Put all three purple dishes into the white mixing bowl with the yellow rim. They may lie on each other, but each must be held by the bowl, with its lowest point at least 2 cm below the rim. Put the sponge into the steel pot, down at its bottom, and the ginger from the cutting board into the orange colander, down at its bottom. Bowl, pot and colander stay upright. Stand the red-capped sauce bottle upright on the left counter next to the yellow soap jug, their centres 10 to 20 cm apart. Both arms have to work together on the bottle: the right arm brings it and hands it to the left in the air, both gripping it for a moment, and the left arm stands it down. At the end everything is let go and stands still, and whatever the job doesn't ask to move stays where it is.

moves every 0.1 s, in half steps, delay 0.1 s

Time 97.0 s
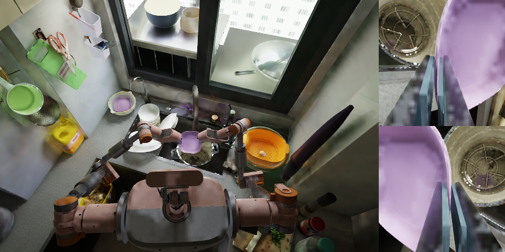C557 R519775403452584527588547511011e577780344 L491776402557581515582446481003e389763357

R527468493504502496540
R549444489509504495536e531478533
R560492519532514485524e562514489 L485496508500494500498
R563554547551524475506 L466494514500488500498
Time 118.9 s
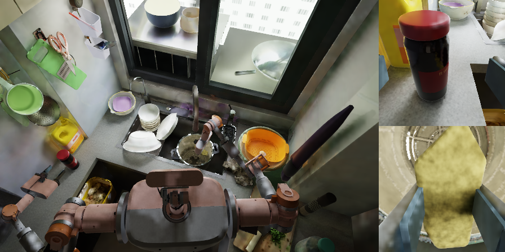C557 R522825412493600504551500586034e585773356 L319790367526531591596501472079e361783247

R488614515
R489614511
R487614511
R491600509
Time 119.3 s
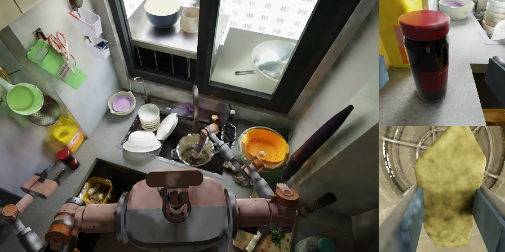C557 R519848416493600504550500586034e580775353 L319790367526531591596501472079e361783247

R493588505
R496570502
R498554498
R498536498
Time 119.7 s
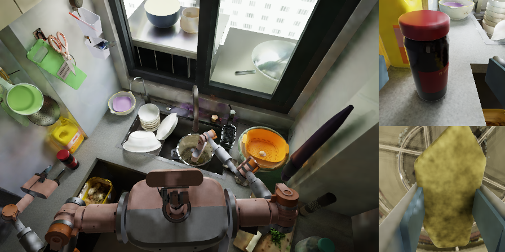C557 R518864418493600504550500586034e574775352 L319790367526531591596501472079e361783247

R498528498
R498514500
R500504498
hold
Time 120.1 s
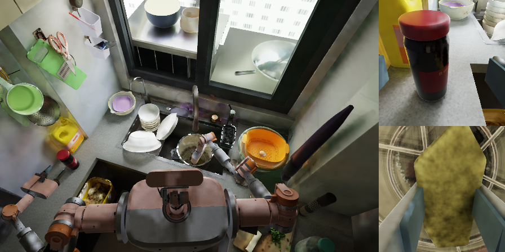C557 R518869417494600504551500586034e572775351 L319790367526531591596501472079e361783247

hold
hold
hold
R500502500500500500524
R500500500500500500524
